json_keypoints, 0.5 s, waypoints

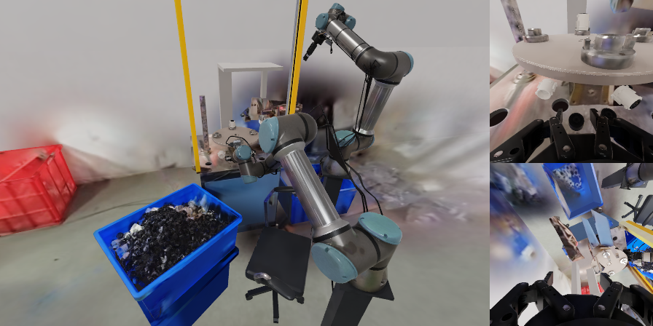R 259 -721 1181, 49 -1 -87, 0 100 -1, 88. L 612 -274 647, 35 -74 -57, -90 -43 1, 54. Camera 292 887 1325, 19 -84 -51, -98 -22 0
{"right": {"points": [200.3, -719.6, 1285.9, 259.1, -774.4, 1181.8, 258.8, -666.8, 1180.7]}, "left": {"points": [570.4, -185.3, 716.2, 578.9, -290.2, 647.5, 646.0, -257.9, 647.0]}}

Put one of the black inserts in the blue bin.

{"left": {"points": [570.1, -184.4, 716.3, 597.4, -280.2, 647.3, 627.1, -265.9, 647.1]}}
